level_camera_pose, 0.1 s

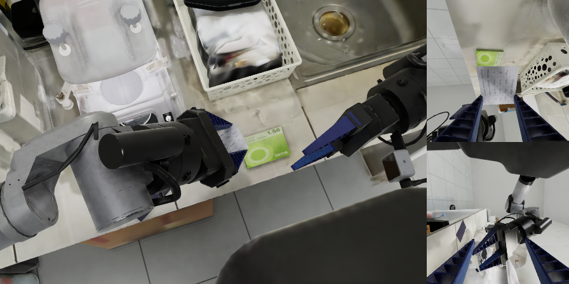R 137 552 160, -82 0 -57, 0 -100 0, 81. L 36 609 212, 52 77 37, -46 -11 88, 49. Camera 724, 0 95 32, 100 0 0
R534638290418500443500400500081 L509652303552577537454489588049

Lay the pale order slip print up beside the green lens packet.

L508657303530593522461491592043
